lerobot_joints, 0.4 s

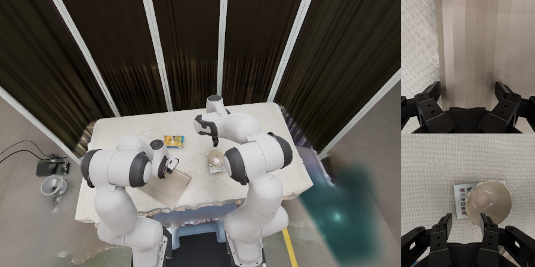R joints 6 11 6 -126 1 127 54, 495 -140 150, -17 -1 -98, -98 -4 17, 42. L joints -12 11 -2 -156 0 167 65, 382 161 22, -1 -1 -100, -84 54 0, 80. Camera -156 -42 1256, 54 -1 -84, -7 -100 -3
{"right_j1.pos": 6.3, "right_j2.pos": 10.7, "right_j3.pos": 5.6, "right_j4.pos": -125.8, "right_j5.pos": 0.6, "right_j6.pos": 126.5, "right_j7.pos": 54.1, "right_grip.pos": 49, "left_j1.pos": -11.5, "left_j2.pos": 11.2, "left_j3.pos": -1.6, "left_j4.pos": -156.3, "left_j5.pos": -0.4, "left_j6.pos": 167.2, "left_j7.pos": 65.3, "left_grip.pos": 94}

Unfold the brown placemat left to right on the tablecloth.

{"right_j1.pos": 6.3, "right_j2.pos": 10.7, "right_j3.pos": 5.6, "right_j4.pos": -125.9, "right_j5.pos": 0.6, "right_j6.pos": 126.5, "right_j7.pos": 54.1, "right_grip.pos": 49, "left_j1.pos": -12.5, "left_j2.pos": 11.6, "left_j3.pos": -1.1, "left_j4.pos": -154.8, "left_j5.pos": 0.8, "left_j6.pos": 166.3, "left_j7.pos": 63.7, "left_grip.pos": 61}
